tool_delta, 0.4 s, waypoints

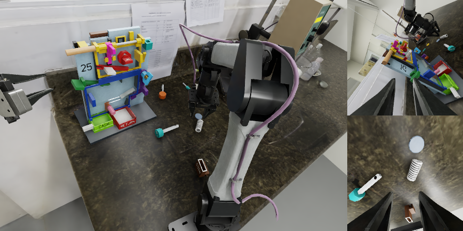R 196 513 476, 7 99 -9, 100 -8 -3, 41. L -226 331 337, 72 2 69, 37 83 -41, 28. Camera 597, 15 74 66, 98 -20 0

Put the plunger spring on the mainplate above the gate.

R535531522513479527501 L500500500500500500499
